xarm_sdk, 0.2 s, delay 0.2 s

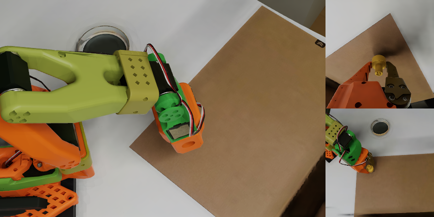R 166 40 30, 23 5 -97, -20 98 0, 23. Camera 119 -178 536, 3 45 -89, 100 -8 -1
arm.set_servo_cartesian([166.1, 40.3, 29.7, -180.0, 13.5, -168.7])
arm.set_gripper_position(170)

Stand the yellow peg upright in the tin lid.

arm.set_servo_cartesian([169.2, 41.0, 43.3, -180.0, 14.1, -168.7])
arm.set_gripper_position(0)
